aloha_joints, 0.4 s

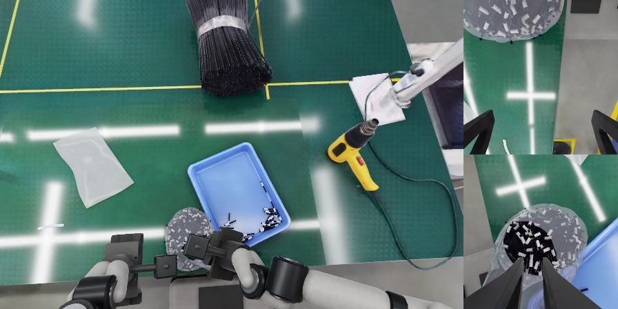R joints -46 52 -74 -127 44 35 -3, 339 25 186, 23 63 -74, 94 -33 1, 17. L joints -53 74 -73 -142 -7 58 -58, 309 180 194, 1 1 -100, -100 1 -1, 89. Camera 340 -22 852, 32 -6 -95, -8 -100 3
[-0.928, 1.288, -1.283, -2.472, -0.122, 1.010, -1.007, 0.99, -0.810, 0.905, -1.287, -2.224, 0.762, 0.609, -0.060, 0.19]

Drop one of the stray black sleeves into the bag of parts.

[-0.928, 1.288, -1.283, -2.472, -0.122, 1.010, -1.007, 0.99, -0.853, 1.112, -1.317, -2.282, 0.683, 0.511, -0.207, 0.20]
